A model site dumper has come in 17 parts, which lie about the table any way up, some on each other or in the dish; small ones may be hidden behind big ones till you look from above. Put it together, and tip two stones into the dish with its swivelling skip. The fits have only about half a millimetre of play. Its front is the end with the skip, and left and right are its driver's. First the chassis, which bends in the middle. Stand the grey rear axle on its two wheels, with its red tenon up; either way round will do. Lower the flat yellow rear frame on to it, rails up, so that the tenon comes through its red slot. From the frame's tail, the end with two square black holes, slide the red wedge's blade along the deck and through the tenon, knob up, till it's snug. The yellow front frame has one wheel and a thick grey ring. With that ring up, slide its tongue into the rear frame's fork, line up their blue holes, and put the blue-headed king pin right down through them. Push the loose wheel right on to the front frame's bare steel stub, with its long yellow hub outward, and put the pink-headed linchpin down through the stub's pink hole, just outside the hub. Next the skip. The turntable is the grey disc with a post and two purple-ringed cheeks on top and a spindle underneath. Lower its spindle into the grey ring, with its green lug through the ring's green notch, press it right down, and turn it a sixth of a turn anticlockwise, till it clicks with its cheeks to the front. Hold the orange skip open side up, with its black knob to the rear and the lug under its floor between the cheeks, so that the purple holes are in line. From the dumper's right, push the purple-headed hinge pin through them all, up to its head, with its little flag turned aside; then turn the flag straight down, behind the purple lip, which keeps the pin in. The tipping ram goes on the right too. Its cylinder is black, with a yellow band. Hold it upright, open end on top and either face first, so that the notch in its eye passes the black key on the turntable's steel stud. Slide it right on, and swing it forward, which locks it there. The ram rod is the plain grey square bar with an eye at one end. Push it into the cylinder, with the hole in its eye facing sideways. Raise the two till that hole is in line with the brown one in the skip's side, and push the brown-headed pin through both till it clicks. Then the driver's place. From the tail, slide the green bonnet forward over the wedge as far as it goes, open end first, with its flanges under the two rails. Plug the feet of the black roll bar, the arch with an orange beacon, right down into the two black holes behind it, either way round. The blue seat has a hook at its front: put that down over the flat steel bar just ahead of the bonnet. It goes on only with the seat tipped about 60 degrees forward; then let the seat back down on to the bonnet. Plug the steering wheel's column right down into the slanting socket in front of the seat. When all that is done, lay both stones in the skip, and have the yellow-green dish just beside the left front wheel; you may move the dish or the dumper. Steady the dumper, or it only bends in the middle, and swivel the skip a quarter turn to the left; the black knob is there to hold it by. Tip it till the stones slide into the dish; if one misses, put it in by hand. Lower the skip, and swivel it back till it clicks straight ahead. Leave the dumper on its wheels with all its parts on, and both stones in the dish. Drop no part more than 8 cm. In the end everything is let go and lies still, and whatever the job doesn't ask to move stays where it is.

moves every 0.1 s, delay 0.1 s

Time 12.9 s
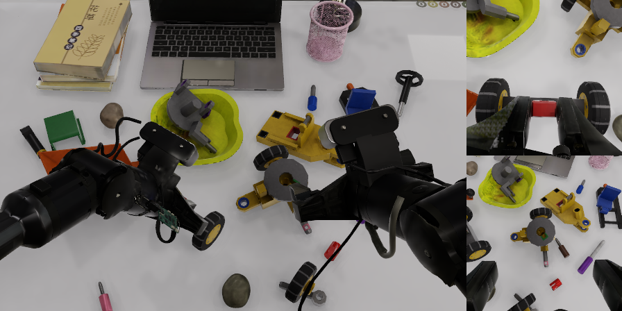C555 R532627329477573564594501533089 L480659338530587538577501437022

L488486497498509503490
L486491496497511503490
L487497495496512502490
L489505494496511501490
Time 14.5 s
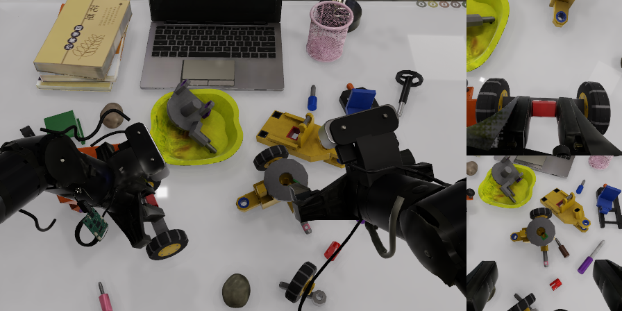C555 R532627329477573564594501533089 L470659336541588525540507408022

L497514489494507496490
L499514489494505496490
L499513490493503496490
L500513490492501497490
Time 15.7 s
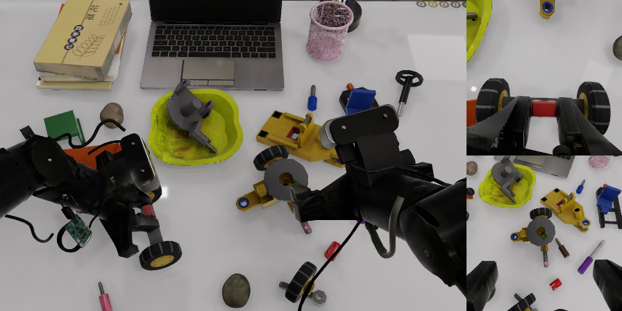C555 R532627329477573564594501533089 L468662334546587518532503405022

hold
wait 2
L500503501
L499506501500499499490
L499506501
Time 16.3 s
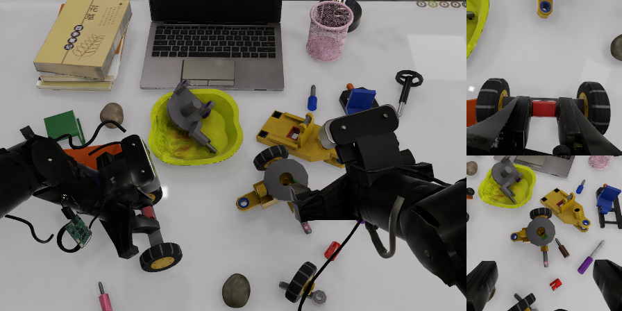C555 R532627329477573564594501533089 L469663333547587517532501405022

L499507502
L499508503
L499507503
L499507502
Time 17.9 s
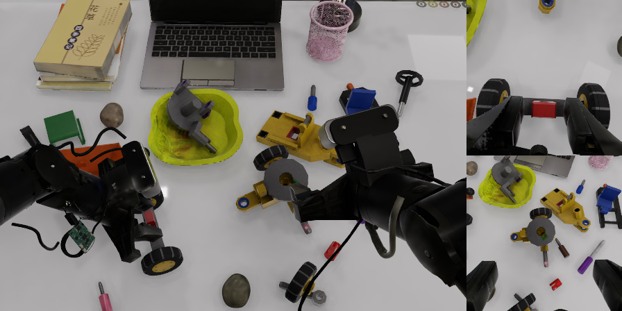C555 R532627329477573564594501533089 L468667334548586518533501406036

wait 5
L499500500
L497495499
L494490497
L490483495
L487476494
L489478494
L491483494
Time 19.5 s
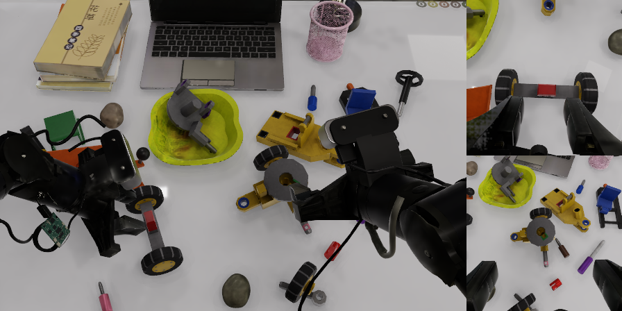C555 R532627329477573564594501533089 L463658333547586519532503405036

L500499498
L500499498
hold
hold
hold
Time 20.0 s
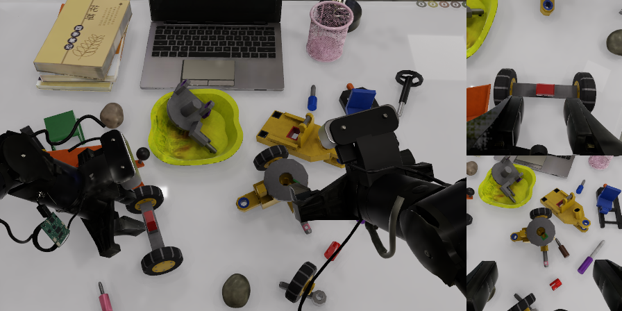C555 R532627329477573564594501533089 L464658332547586518533502405036

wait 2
R500502502499499499500
R500504505498498499500
R499508511495494497500
R498509517493492497500
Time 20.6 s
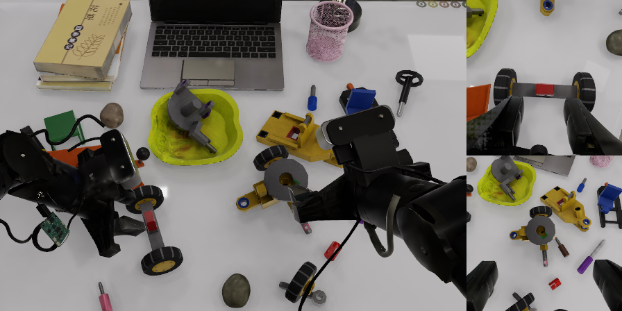C555 R532628330477575563594500535089 L463658332547586518533502406036

R498511521492489497500
R498512522491487497500
R498512523492486499500
R498511523492485501500
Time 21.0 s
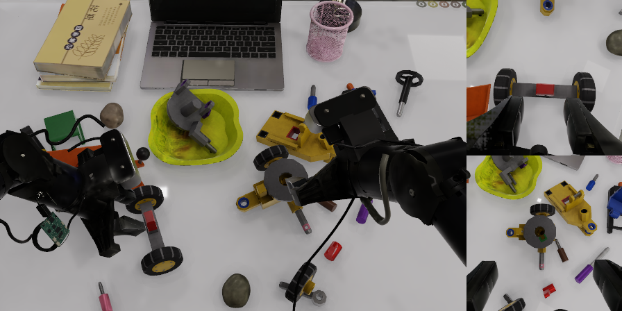C555 R531633338474581553589499545089 L463658332547586518533502406036

R498510524494484503500
R498508524495483504500
R498506524497483506500
R498504524499483508500
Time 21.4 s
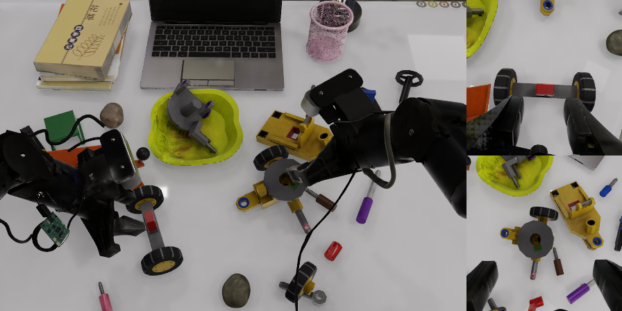C555 R532640348467584542580502560089 L463658332547586518533502406036

R499502524501483510500
R500499524503483511500
R501499524505483512500
R501499523507484513500
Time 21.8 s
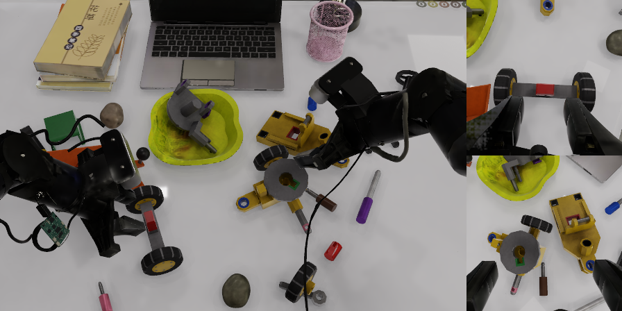C555 R534646358456582536569505572089 L463658332547586518533502406036

R502502522508485514500
R502503521510486514500
R504504520511488514500
R505503520512489514500
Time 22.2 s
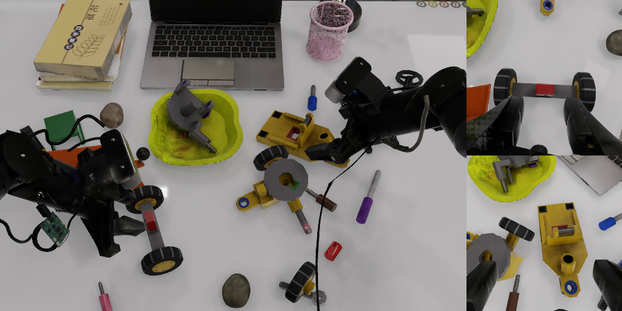C555 R539655368445576535558504581089 L463658332547586518533502406036

R503505517512492513500
R501504513511494512500
R496497507509495511500
R492493502506496511500
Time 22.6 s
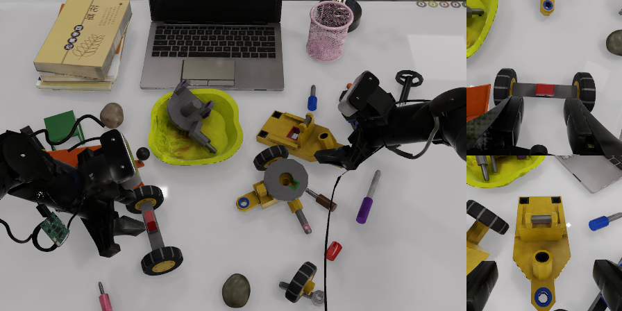C555 R544666375440570538553499585089 L463658332547586518533502406036

R490490498504497510500
R488488496503497510500
R488485495503497510500
R488482495503497510500
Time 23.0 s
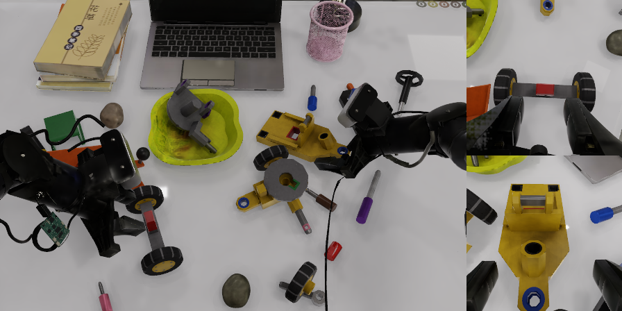C555 R545673376439569539552497585089 L463658332547586518533502406036

R488479495503498510500
R488478495503498510500
R488478495502498510500
R488478496502497510500
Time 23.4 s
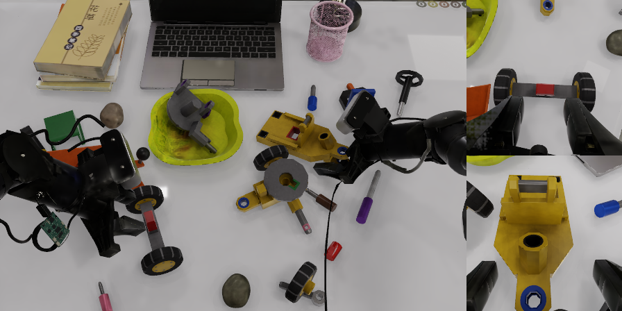C555 R545677376439569540552497585089 L463658332547586518533502406036

R487477496502497510500
R487474496503497510500
R487472496503497510500
R487472495502497510500
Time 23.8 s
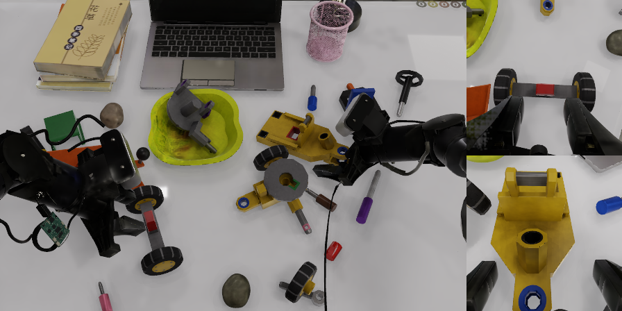C555 R545678376439568540552497585089 L463658332547586518533502406036

R488473495502497510500
R488473495502497510500
R488473495502497510500
R488474494502497509500
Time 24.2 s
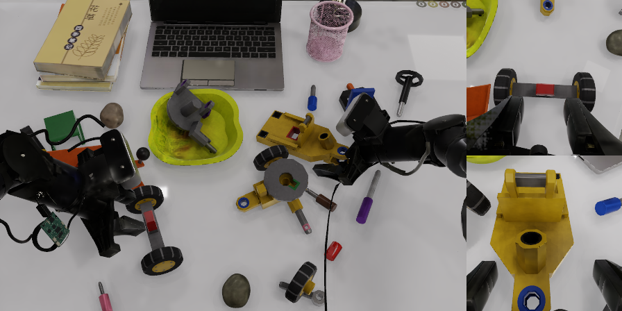C555 R545678376438568541553497585089 L463658332547586518533502406036

R489477494501497507500
R490483495501497505500
R493490496500497504500
R496496497
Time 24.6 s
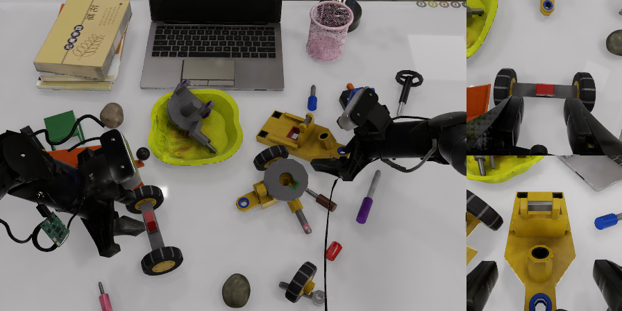C555 R542672375433563540551499586089 L463658332547586518533502406036

R498499499
hold
hold
hold
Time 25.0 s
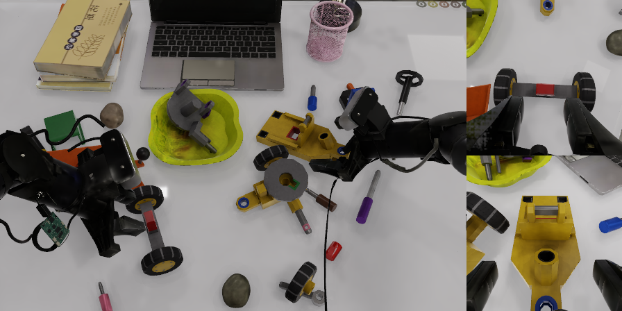C555 R542672375432562539550500586089 L463658332547586518533502406036

R498502503
R495504504500501501500
R490508507
R485513508499501502500
R485515509
R486515508
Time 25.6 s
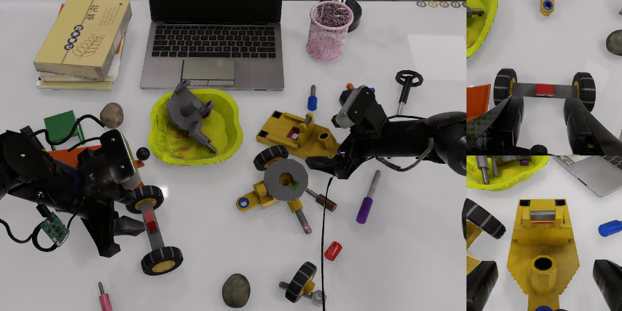C555 R540673377431561540551501586089 L463658332547586518533502406036

R490511506
R494508504
R496505503
R497504503
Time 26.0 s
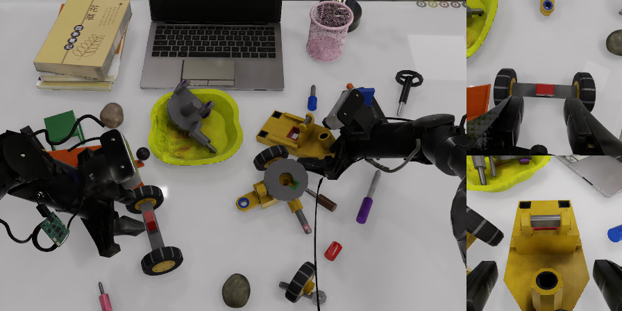C555 R537675378431561540551502586089 L463658332547586518533502406036

R497504502501500498460
R498504502500500498460
R497504501500499499460
R499504501500500499460
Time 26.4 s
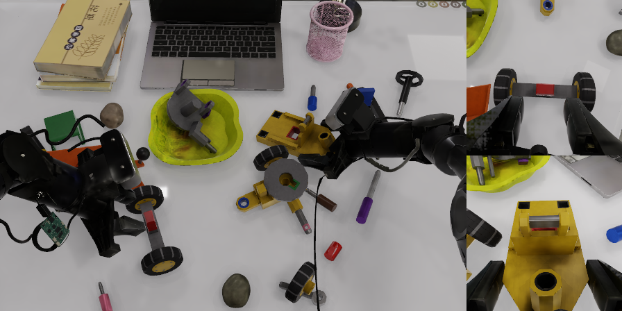C555 R537675378431561540552502586074 L463658332547586518533502406036

R499503500500500499460
R500503500500500499460
R500503500
R500503500
R500493499
R500484499
R500477499
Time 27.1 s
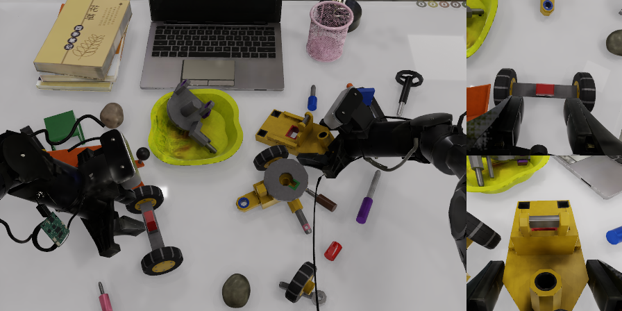C555 R536675379431561540552502585074 L463658332547586518533502406036

R500470499
R500472499
R499474501
R498477501503499502490
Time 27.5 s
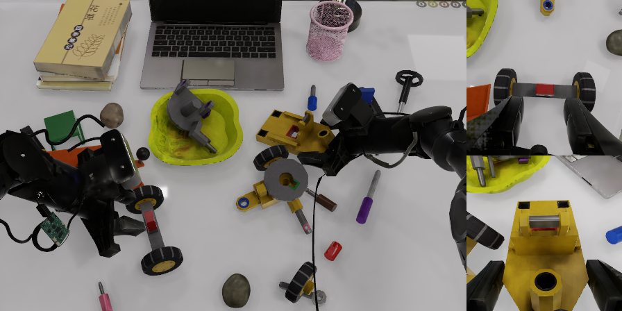C555 R536673378433564539552502585074 L463658332547586518533502406036

R498479501503499502490
R498479501503499502490
R498479500503499502490
R499482500502499502490
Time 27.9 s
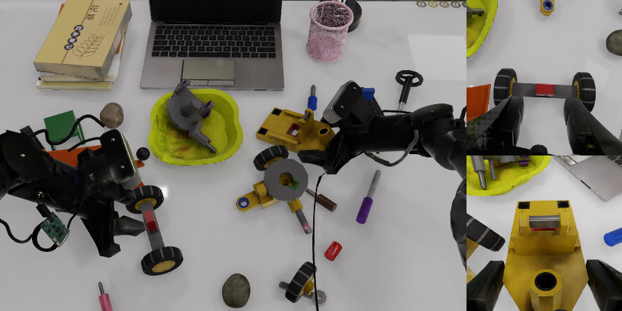C555 R536672378433563539552502586074 L463658332547586518533502406036

R500489501
R501495501
R502500501
R503501501
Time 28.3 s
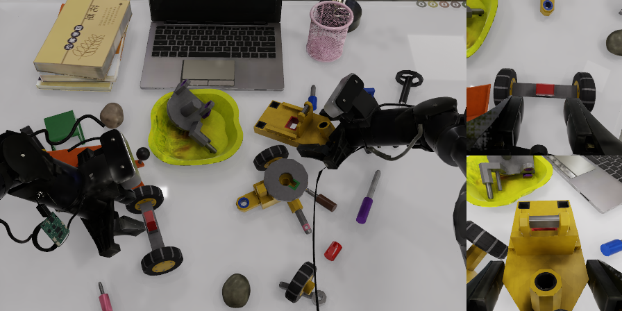C555 R535668378432561539550501586074 L463658332547586518533502406036

R502501501
R502501500
hold
hold
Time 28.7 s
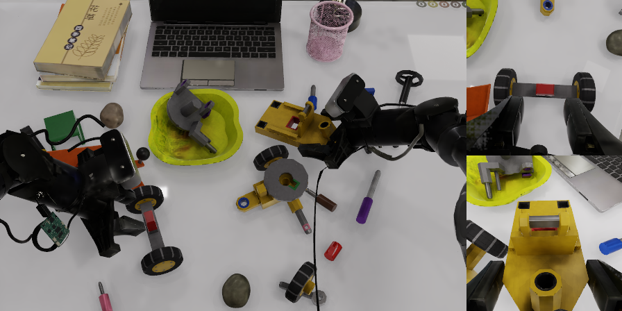C555 R536668378432561540551501586074 L463658332547586518533502406036

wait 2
R500496500 L501498497502501501500
R500491500 L503495495503503501500
R499477500 L506489487507507502540
R498464499 L510486480510510503540
R491460493500500496490 L513482473514514504528
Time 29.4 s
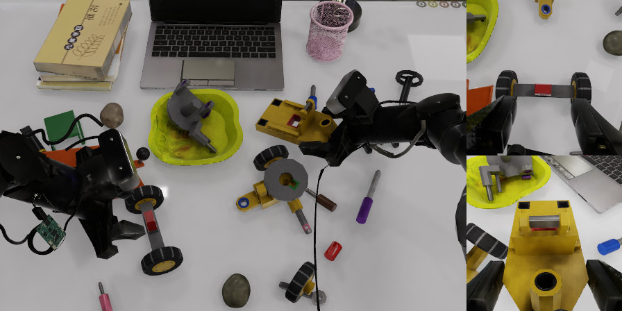C555 R536665378432562539551502586074 L464655330547586520530506405059

R485462487499500492490 L513480472517515504509
R476475480499500487490 L511481473517515504500
R468485476500500484490 L510483474517514504500
R474495481501501486490 L507489482513511503500
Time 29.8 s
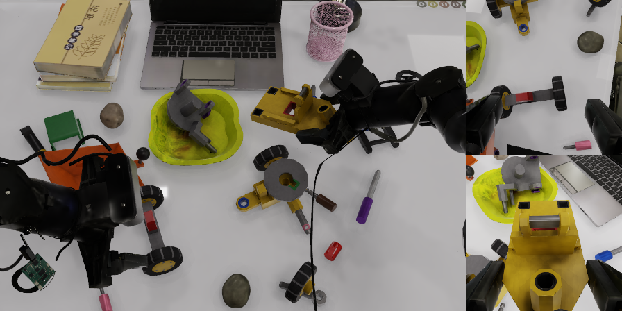C555 R531652373437568538550498586074 L468647320549583526512523404077

R477496482504502485490 L506490483513510503500
R479494482508503484490 L506490483514510503500
R482493486509504485490 L506491485514509502500
R481488487512503487490 L505491486514510502500
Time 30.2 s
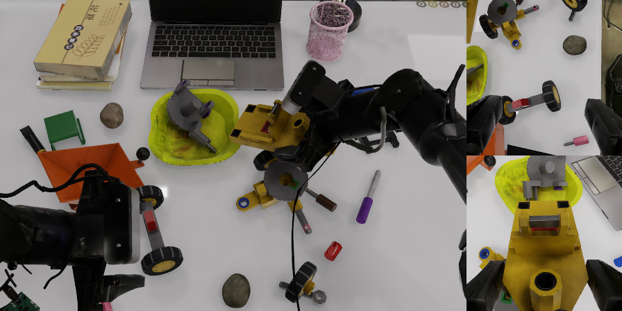C555 R522649363447576537547490588074 L470642313550581531499537407077

R480484487515503487490 L504491485515510501500
R483483491517503488490 L504492487514509501500
R482479492519502491490 L504493488514508501500
R481476492521500493490 L504493489514508501500
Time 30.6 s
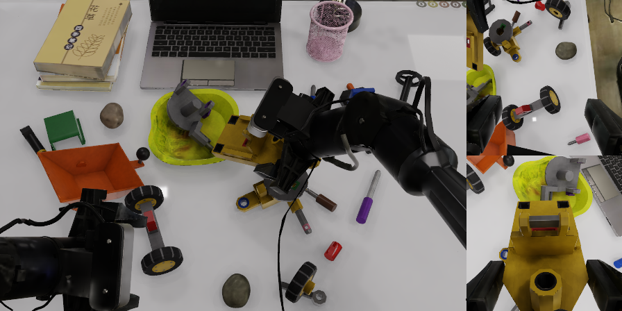C555 R514644354456579543544477587074 L470637306554576536488549414077

R481474495522499495490 L504493490513508501500
R480471495524498497490 L503495495511506501500
R477469495525497498490 L503497499509504500500
R477470496525496500490 L504499502508503500500
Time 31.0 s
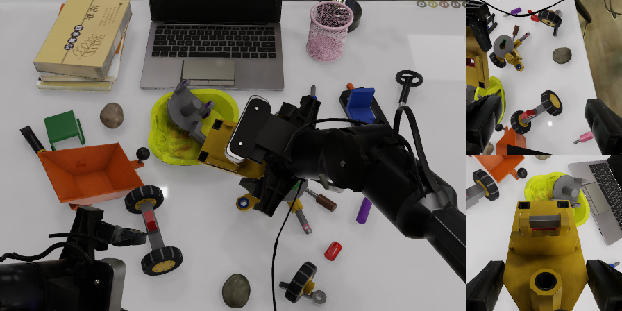C555 R508638345458575552540464584074 L470634300557572539480558421077

R472475495526494502490 L504501505506501500500
R468481493527491504490 L504502508504500500500
R465494493525490506490 L504502510503499500500
R462504492524488507490 L504503510
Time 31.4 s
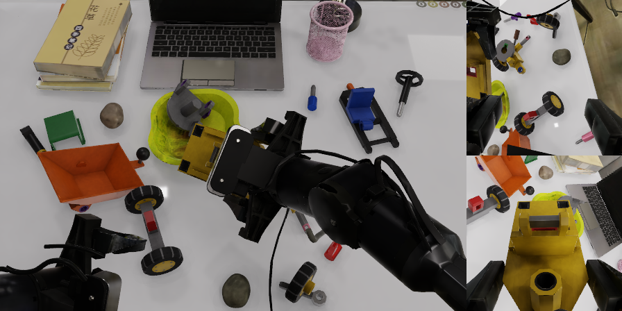C555 R502634337455567560536452580074 L470633298558571540477561424077

R468502499520489507490 L504502510
R467501494518488508490 L504503510
R464502489518486510490 L504503509
R465502489517486510490 L503504506
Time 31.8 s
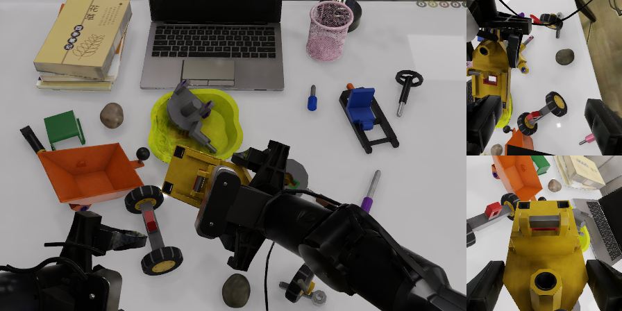C555 R497640331449560562531446578074 L471633300559570541478563425077

R465502483516485511490 L502503503
R465502478515484512490 L500502501
R466503476514483512490
R468501476512483512490
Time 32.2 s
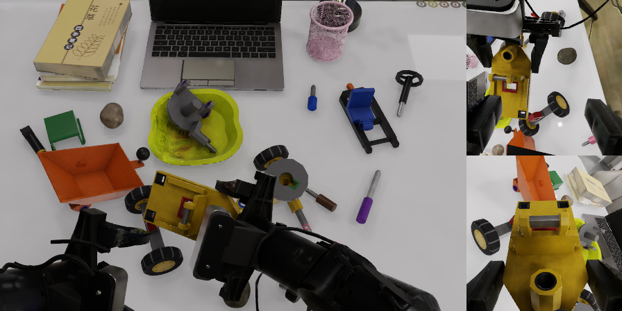C555 R492646323439553559527444578074 L471634301558570542478563426077

R470498478511485512490
R471496480510486511490
R473494482510487511490
R475493485509488510490
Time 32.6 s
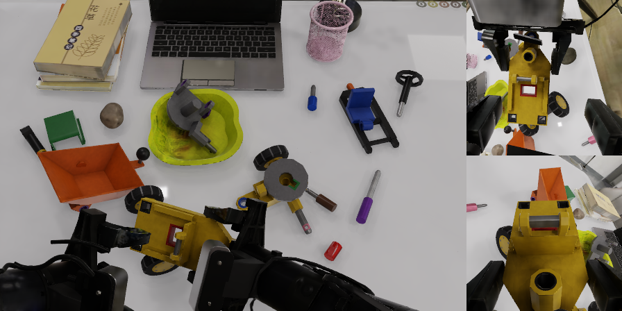C555 R489649316432548555523443579074 L471634301558570542478563426077

R477492488509489510490
R477491489508489509490
R478491489508489509490
R478492489507489509490
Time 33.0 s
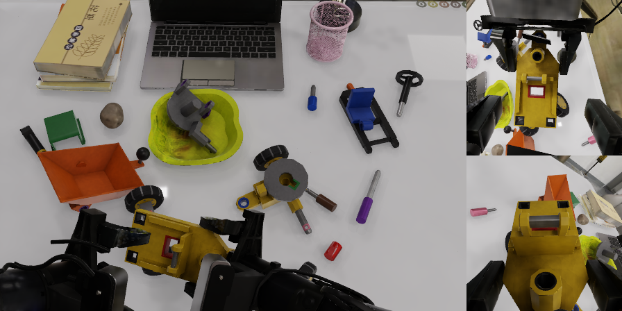C555 R488650313429546553521442579074 L471634301558570542478563425077

R478492488507490510490
R478492488507490510490
R479490491507491509490
R480489494507492509490
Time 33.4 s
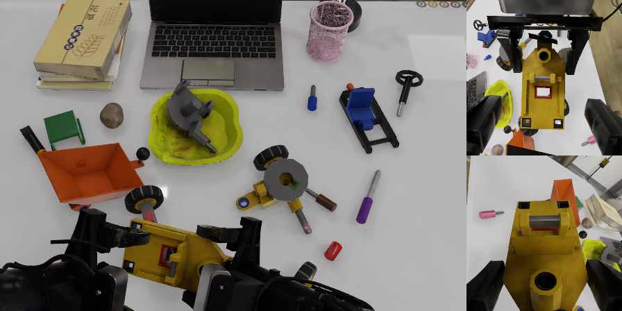C555 R487651311427545550519443580074 L471634301558570542478563425077

R481489496507492508490
R481489496507492508490
R481489496507492508490
R481489496507492508490
R483486497507493509490
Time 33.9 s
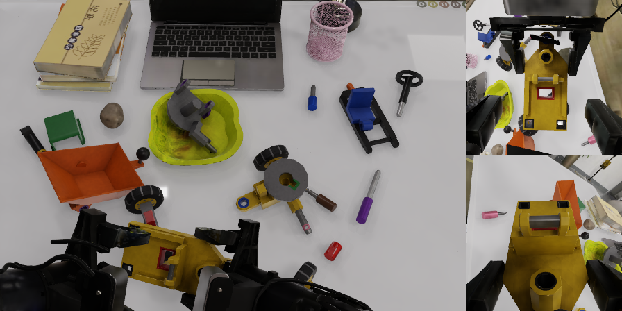C555 R486652310426545549518443580074 L471634301558570542478563425077

R485483498506495509490
R489482499505497509490
R492484500505498508490
R494486501504499506490
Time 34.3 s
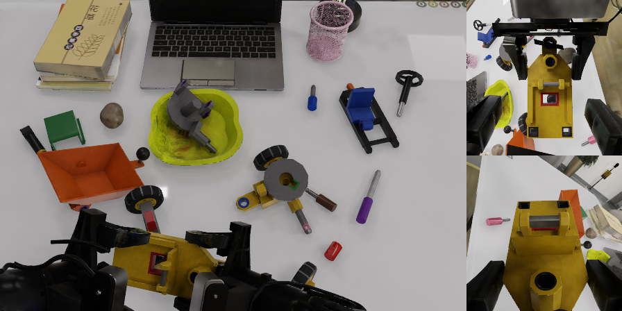C555 R483651309422542547516441579074 L471634301558570542478563425077

R496490501503500504490
R498495501
R500497501
R500497502
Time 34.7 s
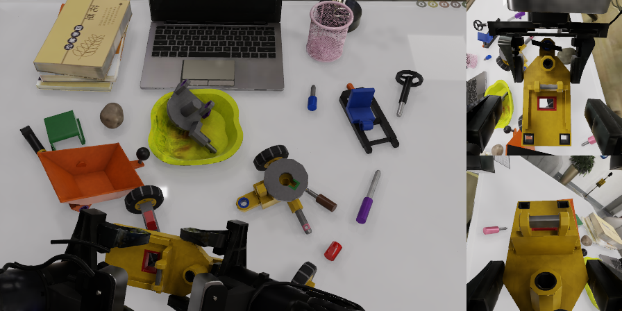C555 R482649309420537547517439577074 L471634301558570542478563425077

R500498501
hold
hold
hold
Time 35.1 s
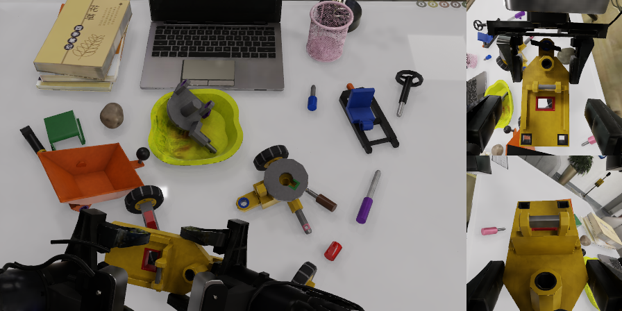C555 R482649309420537548518439577074 L471634301558570542478563425077

L502504502
L504507504
L508513508500499499500
L510516510
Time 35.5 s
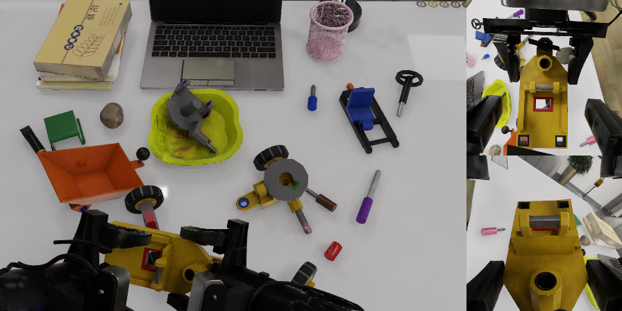C555 R482649309420537548518439577074 L472636301558570541479562424077

L509512508
L509509507
L510508507502501499500
L509507506
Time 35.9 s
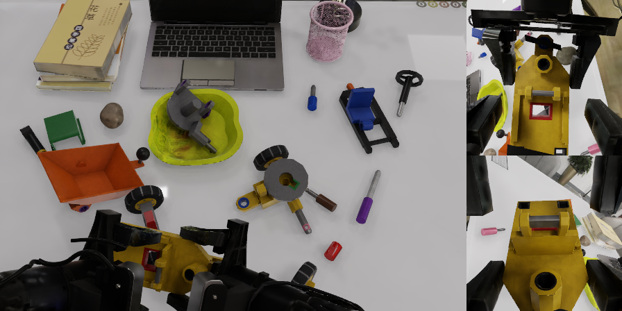C555 R482649309420537548518439577074 L474640304558570542480562424077

L508506505
L507504504
L507504504
L507503504
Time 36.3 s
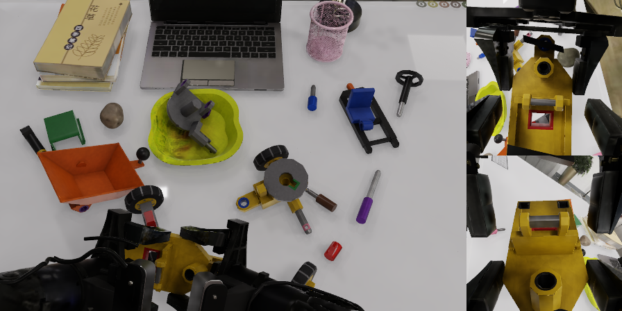C555 R482649309420537548518439577074 L476643305558570542481562424077

L506503503
L506503503
L505501502
L503499501
